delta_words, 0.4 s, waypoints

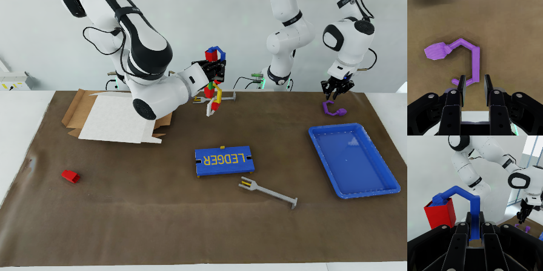R 71 521 671, 63 14 77, 78 -12 -62, 14. L 609 792 792, 11 99 -1, -99 11 8, 27. Camera 876, 2 82 58, 100 -2 0

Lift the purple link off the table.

R left 4 down 10 near 5 ccw 2 close 14 L open 1
